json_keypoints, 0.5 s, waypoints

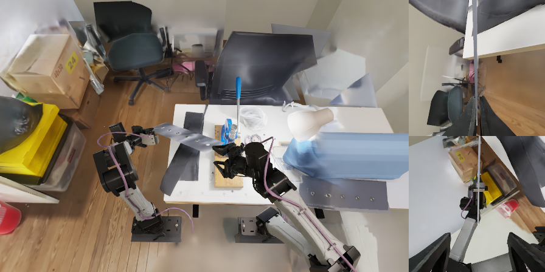R 214 -18 278, 49 75 -43, -57 -10 -82, 60. L 436 295 83, 73 -51 -47, -58 -9 -81, 3. Camera -93 18 984, 48 1 -88, 1 -100 -1
{"right": {"points": [155.0, -108.4, 329.9, 237.1, -13.9, 311.0, 191.6, -21.6, 245.4]}, "left": {"points": [348.7, 355.6, 138.4, 429.2, 293.8, 73.3, 442.6, 295.9, 91.9]}}

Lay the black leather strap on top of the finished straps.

{"right": {"points": [183.6, -67.9, 306.9, 265.8, 26.3, 287.4, 220.3, 18.6, 222.2]}, "left": {"points": [346.0, 357.0, 148.6, 428.8, 296.3, 85.6, 440.1, 298.0, 102.0]}}
